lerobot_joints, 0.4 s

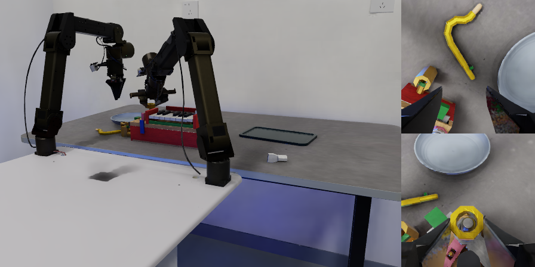R joints 54 112 83 -12 8 4, 351 116 122, 54 51 -67, 69 -72 1, 34. L joints -6 105 98 -82 0 -125, 344 265 151, 0 0 -100, 88 48 0, 48. Camera -817 -631 371, 88 40 -26, 41 -91 -1
{"right_j1.pos": 53.8, "right_j2.pos": 111.9, "right_j3.pos": 83.2, "right_j4.pos": -11.8, "right_j5.pos": 8.1, "right_j6.pos": 3.8, "right_grip.pos": 40, "left_j1.pos": -6.0, "left_j2.pos": 104.7, "left_j3.pos": 98.3, "left_j4.pos": -81.7, "left_j5.pos": -0.5, "left_j6.pos": -125.5, "left_grip.pos": 56}

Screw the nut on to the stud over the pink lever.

{"right_j1.pos": 53.9, "right_j2.pos": 112.9, "right_j3.pos": 81.7, "right_j4.pos": -9.3, "right_j5.pos": 8.5, "right_j6.pos": 3.9, "right_grip.pos": 0, "left_j1.pos": -6.0, "left_j2.pos": 104.7, "left_j3.pos": 98.3, "left_j4.pos": -81.7, "left_j5.pos": -0.5, "left_j6.pos": -125.5, "left_grip.pos": 56}
